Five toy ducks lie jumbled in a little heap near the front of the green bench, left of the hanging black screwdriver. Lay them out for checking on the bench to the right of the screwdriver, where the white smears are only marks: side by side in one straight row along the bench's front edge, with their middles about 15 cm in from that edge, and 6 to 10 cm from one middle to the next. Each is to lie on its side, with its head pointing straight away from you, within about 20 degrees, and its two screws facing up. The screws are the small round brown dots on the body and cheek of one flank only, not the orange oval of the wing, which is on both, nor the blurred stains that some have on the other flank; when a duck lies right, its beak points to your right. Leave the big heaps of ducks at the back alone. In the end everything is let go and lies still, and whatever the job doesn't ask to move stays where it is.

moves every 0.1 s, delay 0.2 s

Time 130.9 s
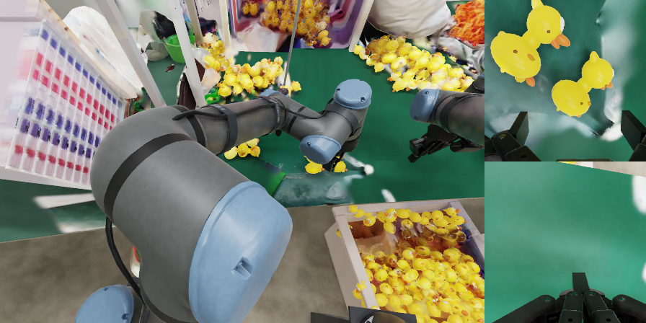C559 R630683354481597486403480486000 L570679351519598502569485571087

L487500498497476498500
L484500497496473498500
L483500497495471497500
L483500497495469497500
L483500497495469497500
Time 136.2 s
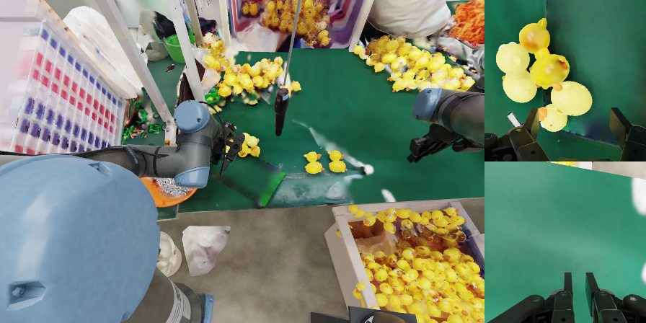C559 R630682353480597486403478486021 L476679366515594532452535420070

R506494498500500502540 L503513503
R507494498500500502533 L504513503
R506494498500500503520 L503513504
R507493498500501503507 L504512504
R506494498500500503500 L503512504
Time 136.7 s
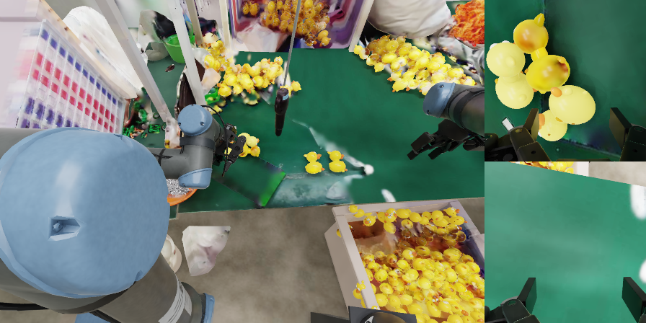C559 R633679352476596486404474487083 L477685368515594532452535419070

R507494497 L503510503
R507494498500500503500 L503509502
R507494498 L503506501
R507494498500501503500 L502504501
R506495497499500503500 L501503501500500500460
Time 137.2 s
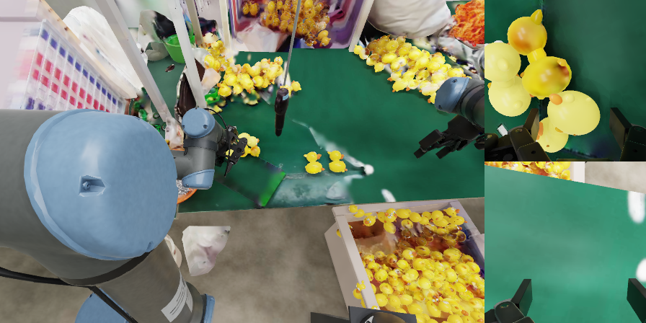C559 R636676351472595486405470487087 L477689369515594532452535419070

R506494498499500503500 L502503501500500500460
R506494498499500503500 L502502500500500500460
R507494498 L501500500500500500460
R507492498500501503500 L501493499499500500460
R507491498 L501488499499500500460
